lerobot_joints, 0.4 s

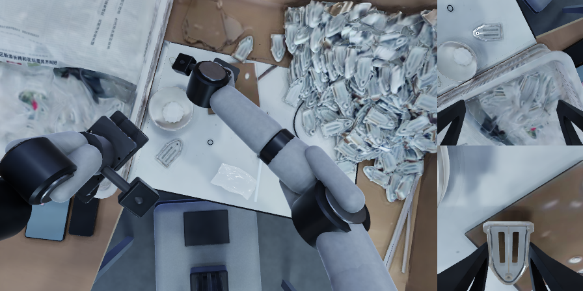R joints -51 -1 -55 -55 -7 68 -54, 530 -41 45, 1 -1 -100, 86 -51 1, 37. L joints -45 78 -35 -142 -10 3 -89, 360 157 263, 2 -2 -100, -69 73 -3, 89. Camera 322 9 769, 10 -6 -99, -6 -100 6
{"right_j1.pos": -50.8, "right_j2.pos": -0.7, "right_j3.pos": -55.3, "right_j4.pos": -54.5, "right_j5.pos": -6.7, "right_j6.pos": 68.3, "right_j7.pos": -53.7, "right_grip.pos": 41, "left_j1.pos": -44.7, "left_j2.pos": 78.5, "left_j3.pos": -35.1, "left_j4.pos": -141.7, "left_j5.pos": -9.7, "left_j6.pos": 2.6, "left_j7.pos": -88.6, "left_grip.pos": 99}

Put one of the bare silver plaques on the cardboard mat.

{"right_j1.pos": -47.9, "right_j2.pos": -3.6, "right_j3.pos": -53.5, "right_j4.pos": -49.6, "right_j5.pos": -9.4, "right_j6.pos": 65.1, "right_j7.pos": -52.7, "right_grip.pos": 30, "left_j1.pos": -44.7, "left_j2.pos": 78.9, "left_j3.pos": -35.2, "left_j4.pos": -142.2, "left_j5.pos": -9.7, "left_j6.pos": 2.7, "left_j7.pos": -88.2, "left_grip.pos": 99}
